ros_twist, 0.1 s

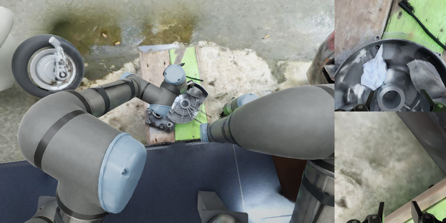R 481 -368 253, 3 3 -100, -88 47 -1, 41. L 566 -133 291, 3 -13 -99, 47 -87 13, 65. Camera 342 -102 1192, 13 4 -99, 6 -100 -4

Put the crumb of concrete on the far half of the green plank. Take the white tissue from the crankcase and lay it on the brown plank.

right_twist: {linear: {x: 0.153, y: -0.226, z: -0.018}, angular: {x: -0.93, y: 0.47, z: 0.05}}
right_gripper: {position: 0.046}
left_twist: {linear: {x: -0.002, y: 0.050, z: -0.006}, angular: {x: 0.14, y: 0.16, z: -0.44}}
left_gripper: {position: 0.065}
